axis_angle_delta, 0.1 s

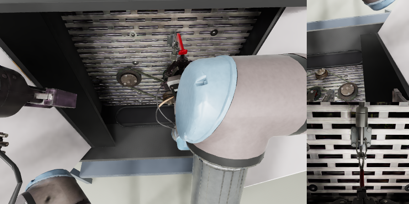R 537 -23 562, 93 10 36, -10 99 0, 0. L 260 279 643, 48 0 -88, 2 100 1, 88. Camera 66 45 939, 57 4 -82, 6 -100 0

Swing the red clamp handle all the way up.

right position: 5.6 0.7 7.8; rotation: 0.02 1.00 0.00 1.8; gripper: 0.0
